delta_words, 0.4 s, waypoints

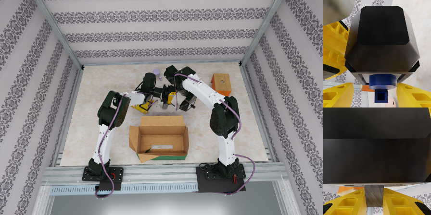R 139 802 531, 36 89 29, -71 6 70, 15. L 74 836 542, 98 14 -17, -18 95 -25, 45. Camera 956, -1 87 49, 100 1 0

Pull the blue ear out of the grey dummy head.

R left 2 away 1 tipleft 1 close 15 L right 8 down 10 away 4 ccw 2 tipleft 1 open 1
